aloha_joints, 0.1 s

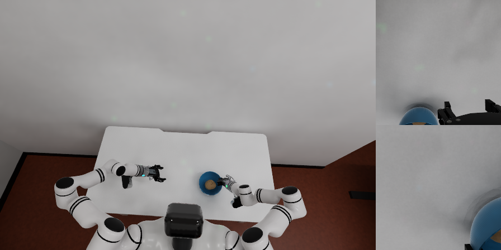R joints 40 74 6 95 13 -30 86, 340 -204 68, 42 22 -88, -36 93 6, 5. L joints -36 -64 -32 -94 79 -31 -133, 326 151 171, 19 -53 -83, 94 34 0, 62. Camera 9 -13 1320, 49 3 -87, 6 -100 0
[-0.636, -1.118, -0.564, -1.638, 1.373, -0.533, -2.324, 0.99, 0.696, 1.298, 0.110, 1.661, 0.222, -0.519, 1.498, 0.08]

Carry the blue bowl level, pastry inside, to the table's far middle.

[-0.638, -1.120, -0.566, -1.637, 1.373, -0.534, -2.325, 1.00, 0.702, 1.290, 0.109, 1.673, 0.230, -0.524, 1.497, 0.00]
